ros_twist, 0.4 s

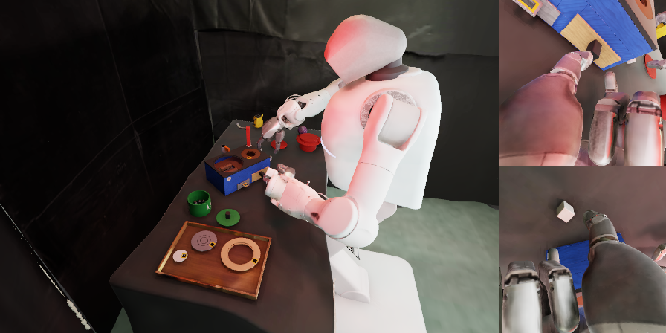R 420 -178 57, 0 0 -100, -100 -4 0, 59, tips -52 -62 200, -50 -133 201, -24 -78 95, -3 -79 90, 15 -86 80. L 372 17 55, 81 -56 -18, -57 -82 0, 27, tips -47 77 195, -46 113 195, -26 77 97, -6 78 92, 12 85 81. Camera 159 968 784, 24 -78 -58, -95 -30 0

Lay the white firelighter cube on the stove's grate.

right_twist: {linear: {x: 0.000, y: -0.002, z: 0.000}, angular: {x: -0.01, y: 0.00, z: -0.01}}
right_gripper: {position: 0.057}
right_thumb: {thumb_x: 0.000, thumb_y: 0.000, thumb_z: 0.000}
right_index: {index_x: 0.000, index_y: 0.000, index_z: 0.000}
right_middle: {middle_x: 0.000, middle_y: 0.000, middle_z: 0.000}
right_ring: {ring_x: 0.000, ring_y: 0.000, ring_z: 0.000}
right_little: {little_x: 0.000, little_y: 0.000, little_z: 0.000}
left_twist: {linear: {x: 0.000, y: 0.000, z: 0.000}, angular: {x: 0.00, y: 0.00, z: 0.00}}
left_gripper: {position: 0.030}
left_thumb: {thumb_x: 0.000, thumb_y: 0.000, thumb_z: 0.000}
left_index: {index_x: 0.000, index_y: 0.000, index_z: 0.000}
left_middle: {middle_x: 0.000, middle_y: 0.000, middle_z: 0.000}
left_ring: {ring_x: 0.000, ring_y: 0.000, ring_z: 0.000}
left_little: {little_x: 0.000, little_y: 0.000, little_z: 0.000}
